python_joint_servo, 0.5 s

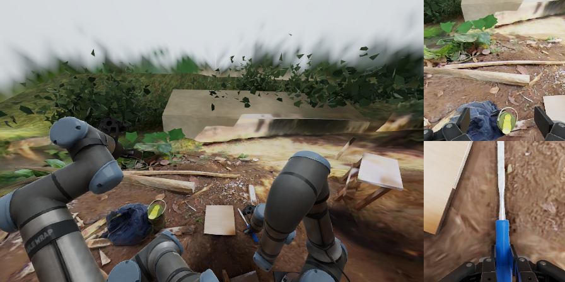R joints -39 -124 -154 7 89 27, 282 -205 52, 1 -3 -100, 40 -91 3, 21. L joints -45 -54 -111 -86 71 42, 374 388 600, 46 -1 -89, -2 -100 0, 88. Camera -61 52 1169, 69 0 -72, 4 -100 3
right.servo_j([-0.689, -2.160, -2.694, 0.122, 1.547, 0.464])
right.gripper.move(0.021)
left.servo_j([-0.782, -0.939, -1.935, -1.495, 1.232, 0.741])
left.gripper.move(0.088)

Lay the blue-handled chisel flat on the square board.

right.servo_j([-0.677, -1.969, -2.699, -0.058, 1.547, 0.475])
right.gripper.move(0.000)
